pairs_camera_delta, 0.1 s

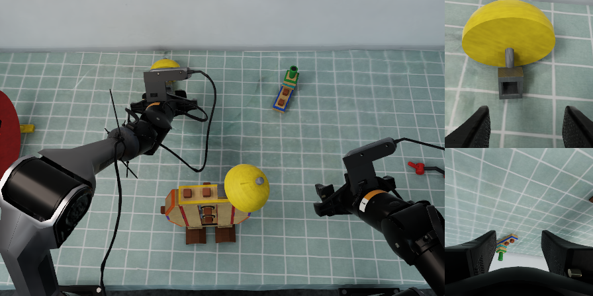R 212 69 733, -20 -16 97, -94 32 -14, 55. L -125 -124 913, 3 -43 90, 100 -4 -6, 46. Camera 852, 0 -40 -92

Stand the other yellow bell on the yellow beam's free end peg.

R: position x=+0 y=+0 z=+0 grip=+1 | L: position x=-10 y=-7 z=+17 rotation rx=+0.5 ry=-2.6 rz=-3.3 grip=+1
